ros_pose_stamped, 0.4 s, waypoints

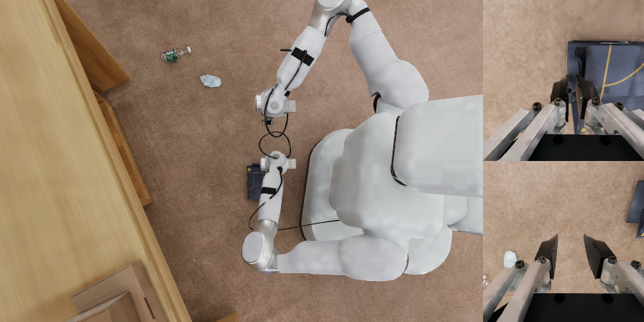R 337 -247 278, 3 -14 -99, -21 97 -14, 31. L 267 -86 86, 3 -15 -99, -17 97 -15, 11. Camera 363 163 1441, 3 -17 -98, -98 -19 0
right_pose: {position: {x: 0.3368, y: -0.2466, z: 0.2775}, orientation: {x: -0.106, y: 0.992, z: -0.070, w: 0.008}}
right_gripper: {position: 0.0314}
left_pose: {position: {x: 0.2670, y: -0.0860, z: 0.0860}, orientation: {x: -0.085, y: 0.994, z: -0.074, w: 0.008}}
left_gripper: {position: 0.0112}

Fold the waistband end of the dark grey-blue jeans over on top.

right_pose: {position: {x: 0.3370, y: -0.2466, z: 0.2774}, orientation: {x: -0.106, y: 0.992, z: -0.070, w: 0.009}}
right_gripper: {position: 0.0322}
left_pose: {position: {x: 0.2669, y: -0.0807, z: 0.0822}, orientation: {x: -0.087, y: 0.994, z: -0.069, w: 0.008}}
left_gripper: {position: 0.0000}
